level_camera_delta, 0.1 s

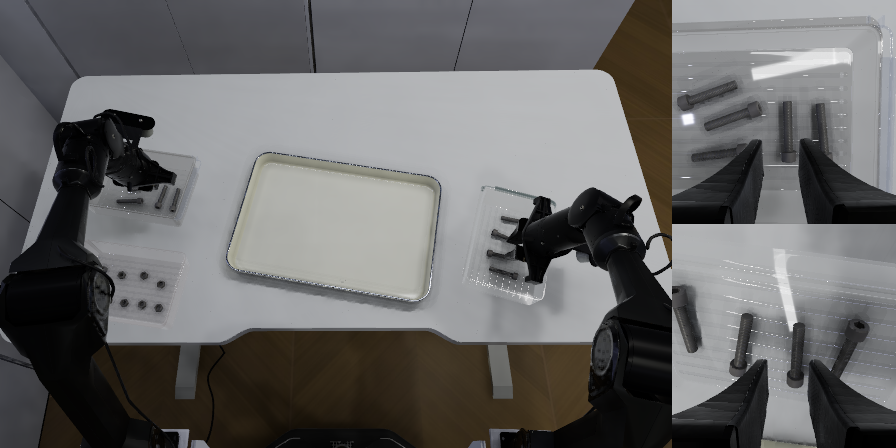R 296 823 347, -23 96 19, -22 14 -97, 23. L -362 791 475, -3 96 28, 98 8 -19, 21. Camera 869, -2 90 44, 100 2 0

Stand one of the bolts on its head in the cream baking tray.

R499502497496501503499 L509528504493503498499
